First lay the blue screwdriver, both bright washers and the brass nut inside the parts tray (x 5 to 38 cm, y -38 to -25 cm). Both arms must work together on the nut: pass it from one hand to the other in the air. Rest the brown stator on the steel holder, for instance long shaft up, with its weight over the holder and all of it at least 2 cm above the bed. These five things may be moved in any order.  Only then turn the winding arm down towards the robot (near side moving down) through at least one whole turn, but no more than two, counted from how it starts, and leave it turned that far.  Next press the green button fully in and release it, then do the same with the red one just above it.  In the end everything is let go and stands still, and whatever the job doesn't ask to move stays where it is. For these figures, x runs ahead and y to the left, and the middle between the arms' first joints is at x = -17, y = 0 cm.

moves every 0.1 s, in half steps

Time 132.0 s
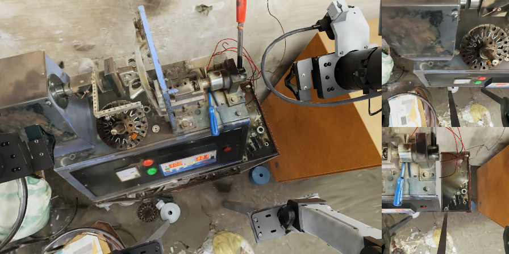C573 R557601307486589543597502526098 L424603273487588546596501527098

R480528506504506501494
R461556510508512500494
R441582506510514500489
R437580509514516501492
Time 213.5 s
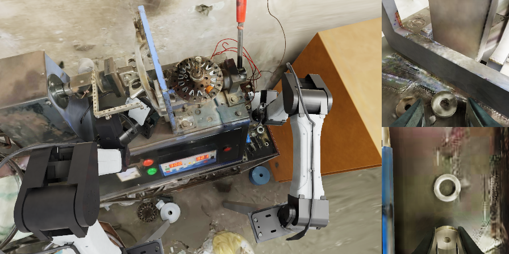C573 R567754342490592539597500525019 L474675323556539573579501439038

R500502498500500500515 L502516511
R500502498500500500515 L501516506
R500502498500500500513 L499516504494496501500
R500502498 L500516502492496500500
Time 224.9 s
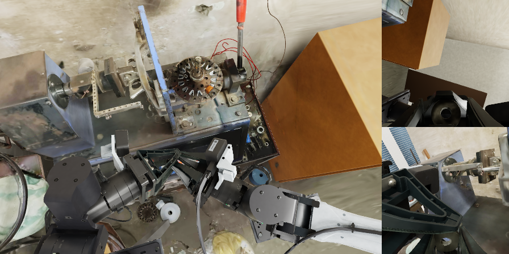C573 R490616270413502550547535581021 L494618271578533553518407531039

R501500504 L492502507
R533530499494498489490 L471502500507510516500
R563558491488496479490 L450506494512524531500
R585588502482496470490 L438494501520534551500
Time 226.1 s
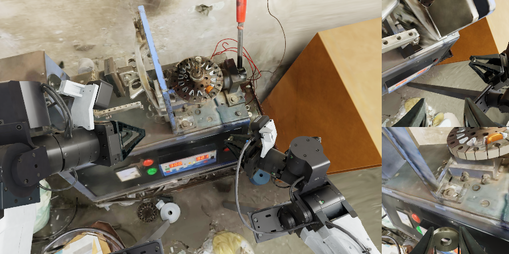C573 R525648287427542554568535565021 L472610282556572541583449477034

R564610524485490472490 L439494510524550583500
R564604528489492475490 L440492514523552585495
R564596534495494476490 L439490520525550585500
R561588539501498478490 L440488524525550585495
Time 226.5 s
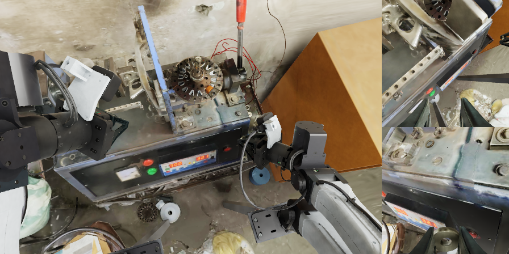C573 R538668291436560547575536556021 L465607287535583543587488452028

R560582547505500478490 L439488528525550585500
R558578555509502477490 L438484532527548585495
R562580564509504477490 L437482536527548585500
R566586573507508475490 L438478540531548586500
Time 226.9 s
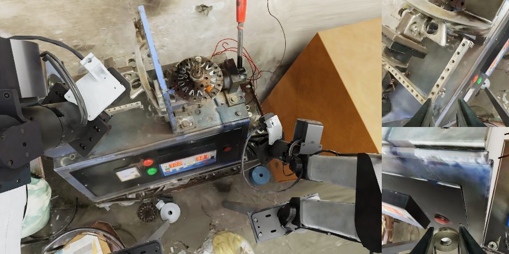C573 R546685296443569545579533551021 L457605291514586549570526434022

R569592578506512473490 L440468545533548585500
R566598573502514472490 L443466545534546583500
R565604569499516473490 L447466540534546581500
R562608566495516474490 L454486533527536567500
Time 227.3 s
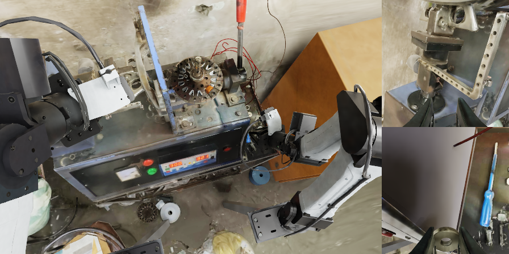C573 R555702307454576546586525545021 L450602298496580561538557427022

R560612564493518474490 L461500531519528553500
R553614560489518473490 L472500525511518535500
R551620551485520474490 L480494518508510522500
R545622548481520475490 L487488512507504514500
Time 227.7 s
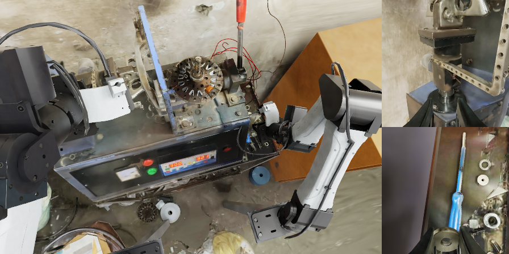C573 R563719319468582548592515537021 L448603301491575565521566427022

R540624543479520475490 L491492506504502509500
R532626541477518475490 L491494502503500507500
R530628533475518474490 L490494500501498506500
R522622521474518478490 L492496498
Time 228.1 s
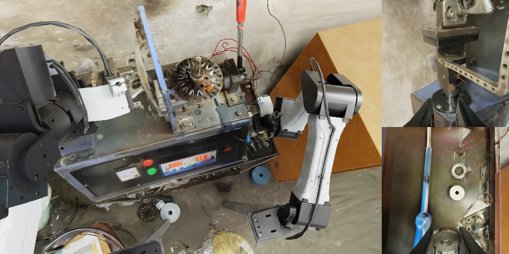C573 R568736333481586548595504530021 L447603301490574566518567428022

R518612510473516482490 L494496499
R511594498476512487490 L498496500
R506580491479508492490
R501558474480506496490
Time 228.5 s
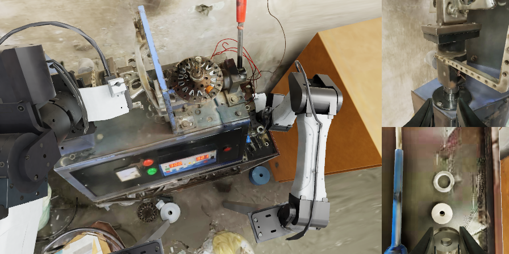C573 R569748340489588546596499526021 L447603301489574566518567428022

R502542464482504498490
R500530459484502499490
R500528463484502499490
R500528463484502499490
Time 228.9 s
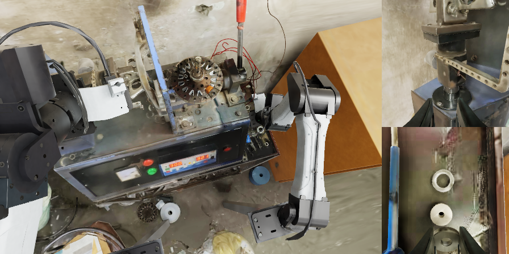C573 R569749340489589545597499526021 L447603301489574566518567428022

R500526463484502499490
R499524467488502499490
R499516475492502500490
R499508487
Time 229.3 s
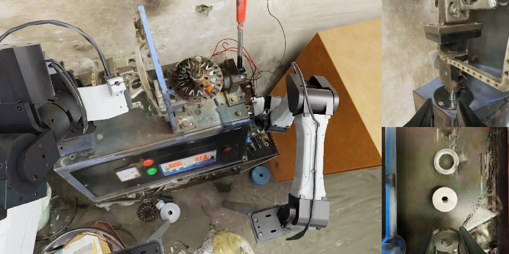C573 R569752335490591540597500525021 L447602301489574567518568428022

R499500496
hold
hold
hold
hold
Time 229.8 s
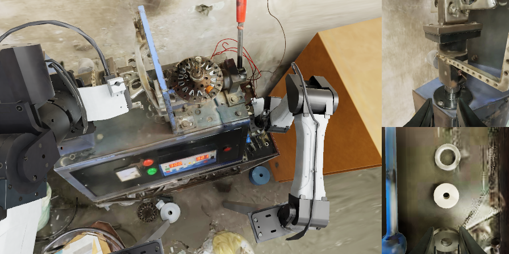C573 R569752335490592539597500525021 L447602301489574566518567428022

hold
R501498504
R501498504
R501504504
R499508504
R499514504
R501518504
R501516504
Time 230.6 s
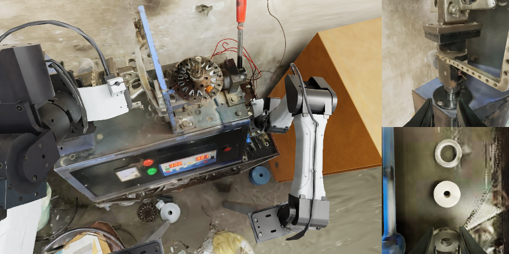C573 R569754334490592539597501525022 L447602301489574566518567428022

R501508506
R500502508502500498514
R500500510502500498512
R502502511502500498511
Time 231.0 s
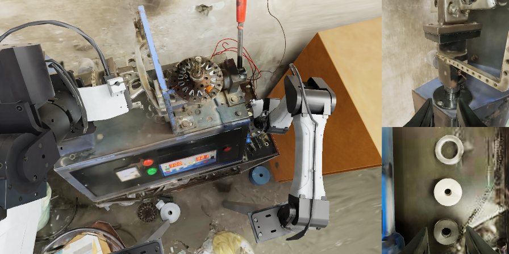C573 R569755334490592538597501525033 L447602301489574566518567428022

R502500511
R501502506
hold
R500504498
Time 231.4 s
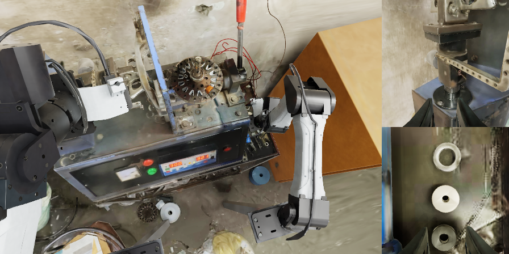C573 R569754335490591539597500525033 L447602301489574566518567428022

hold
hold
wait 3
R498448502507496504500 L497508514502502500500
R497396504515494505500 L497512526504502499500
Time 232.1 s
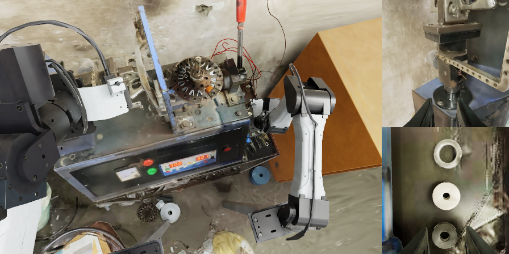C573 R569754333490592538597500525033 L447602302489574567518568429022

R491372476518492510500 L495522536
R486366468523488515500 L495532542
R480390449523486519500 L493538545502502500500
R478414418516486520500 L493538545504502501500
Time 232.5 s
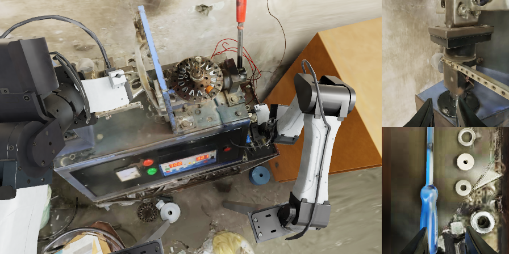C573 R566738320483590540596506528033 L446604307488573568519569430022

R472424402510486520494 L497540524514502503500
R467424405512486519494 L502540500523502505500
R461420414511488517489 L506544481529502506500
R457420422509488514492 L506524479539502508500
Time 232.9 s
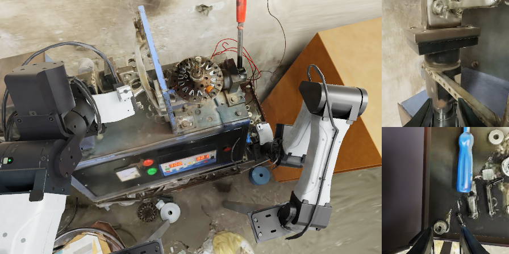C573 R561729297475590535594515530022 L446614305487568572519573434022

R440422426500488510488 L504520489545502509500
R427426428495488505492 L508544493541504511500
R407432438491488502491 L506562499532504511500
R406440443491494496495 L506576501526504512500
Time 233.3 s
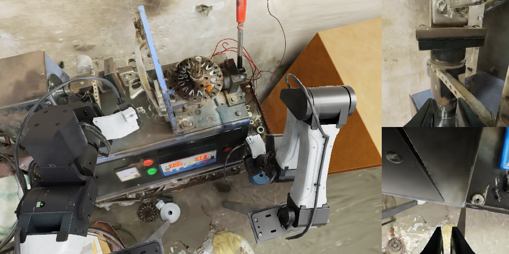C573 R548719284469591527589518541008 L446617303485548586515587454022

R405448458495502495491 L503578507522504511500
R407456464499508496494 L502574509520506510500
R409464465507514497500 L501564515520506510500
R411468467513518499500 L500554520522504511500
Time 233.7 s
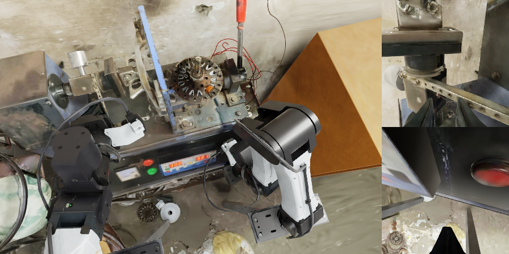C573 R528712276467591526585516551000 L446627304484539591512592463022

R409470469522518503500 L499548524525504509500
R404468480531520507500 L497540526525504509500
R397468486539520510500 L496530528527504510500
R389466491544520513500 L496522530529506510500
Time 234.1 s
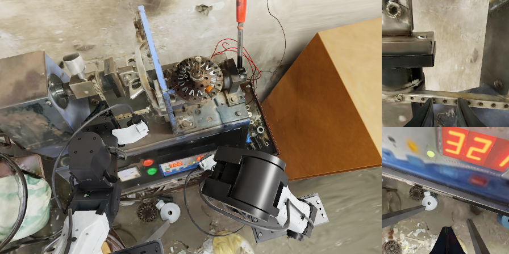C573 R510710267464586536582511556000 L445636309484530594508595471022

R387466495548520516500 L496516530529504508500
R391468493548518514500 L494510527531504509500
R396476499550516513500 L492502529533504509500
R398480501555514512500 L491500531534504511500
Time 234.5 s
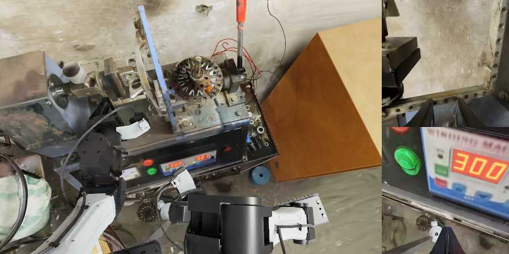C573 R488706262455573551581509558000 L445641313484522596506597478022

R404488519553512511500 L490494537536504512500
R409492532552512513500 L489488541538504512500
R436506544541512509500 L484482556536502512500
R456516546530510504500 L479472571535502509500
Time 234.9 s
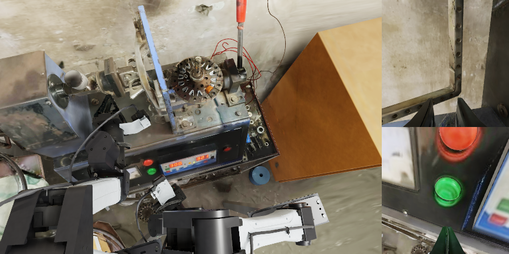C573 R470710262451557567582502558000 L442649321483515598503599486022

R480504537520508502500 L482458556531502509500
R494492529514506503500 L490456527525502507500
R501482523510506502500 L497462504519502506500
R502484519508506502500 L500470498515502505500
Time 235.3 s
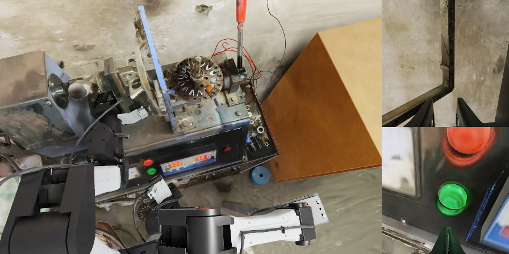C573 R468711264451554569582500558000 L441647326483508598502600492022

R504486519508506502500 L500472498513502505500
R504486519508506502500 L500472498513502505500
R503488515506504501500 L500474498511502504500
R502492511 L500478498509502504500
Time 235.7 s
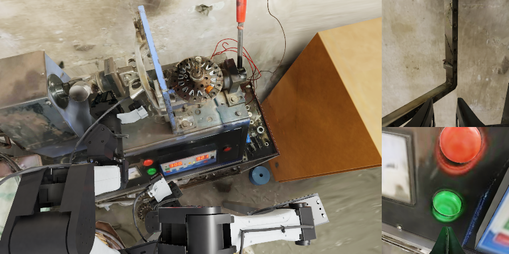C573 R468710266452552571583499556000 L441645327484505599500600495022

R501494504 L498486498508500502500
L498492498
hold
hold
